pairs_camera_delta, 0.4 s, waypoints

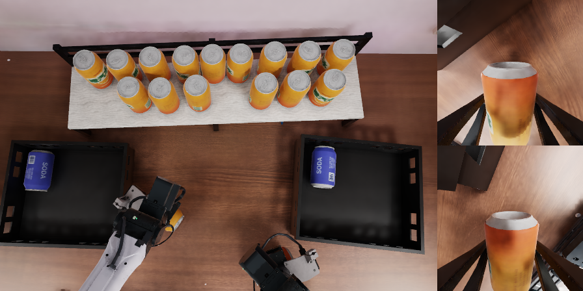R 149 315 751, 11 11 99, 40 91 -15, 66. L -161 179 781, -8 8 99, 55 -83 11, 66. Camera 849, -1 -19 -98

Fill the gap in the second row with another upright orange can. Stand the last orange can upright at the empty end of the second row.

R: position x=+10 y=+9 z=+16 rotation rx=-1.1 ry=+2.5 rz=-1.1 grip=-41 | L: position x=-6 y=+13 z=+16 rotation rx=-2.7 ry=-0.5 rz=+0.2 grip=-42
